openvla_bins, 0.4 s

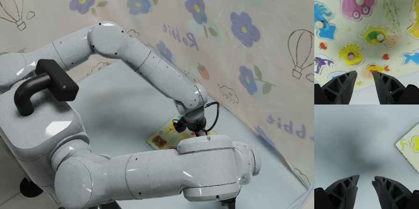R 225 313 1072, 0 61 79, -2 -79 61, 27. L 165 118 1242, 23 53 81, -34 -74 58, 25. Camera 1112, 0 -62 -79

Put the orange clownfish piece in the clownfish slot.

128 128 128 128 128 128 87 121 135 118 131 133 125 85
